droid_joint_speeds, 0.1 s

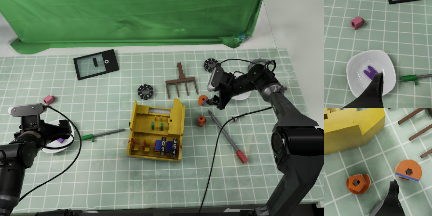R joints -1 115 -82 36 55 -87, 428 -191 84, 19 47 -87, 94 -35 1, 57. L joints 7 54 -42 0 42 0, 263 325 198, 64 8 -77, 12 -99 0, 76. Camera -1 -1 860, 44 0 -90, 0 -100 0

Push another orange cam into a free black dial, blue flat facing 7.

[0.00, -0.01, 0.01, 0.00, -0.01, 0.00, 0.42, 0.00, 0.00, 0.00, 0.00, 0.00, 0.00, 0.22]
